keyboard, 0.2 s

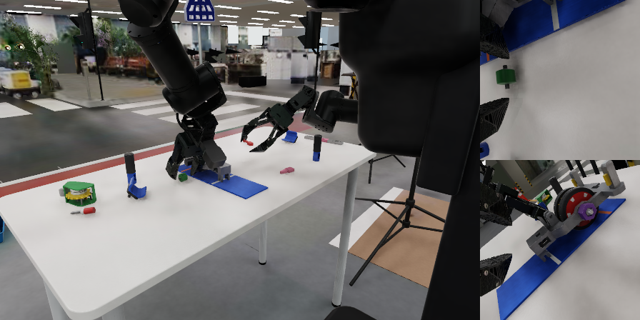R 21 293 952, -75 53 -41, 65 70 -28, 40. L -178 383 923, -31 86 40, -79 0 -61, 55. Camera 403, 0 34 94, 100 0 0

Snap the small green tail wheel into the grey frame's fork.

L> f1 x39
